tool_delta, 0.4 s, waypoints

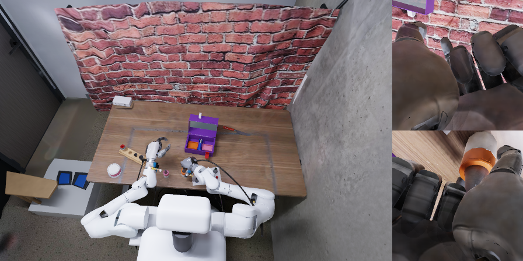R -47 1390 609, 0 100 0, 22 0 -98, 62, tips -67 -129 235, -64 -201 236, -28 -144 134, -8 -148 132, 10 -153 129. L -159 1235 737, 57 54 62, -55 -30 78, 26, tips -67 148 218, -66 182 218, -32 146 134, -10 144 129, 6 152 117. Camera 1440, 2 83 56, 100 -2 0

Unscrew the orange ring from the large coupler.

R501500501501501500462t504490500i504510500 L500500500500500500503t500501500i500499500
